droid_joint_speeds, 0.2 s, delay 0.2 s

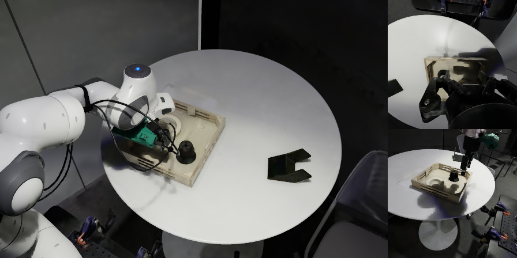R joints -8 -12 8 -140 1 129 -6, 458 -4 134, 1 -1 -100, -10 99 -1, 84. Camera -121 -517 1220, 52 31 -80, 52 -86 0

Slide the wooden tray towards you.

[-0.01, 0.01, 0.01, 0.01, 0.00, -0.01, 0.00, 0.00]
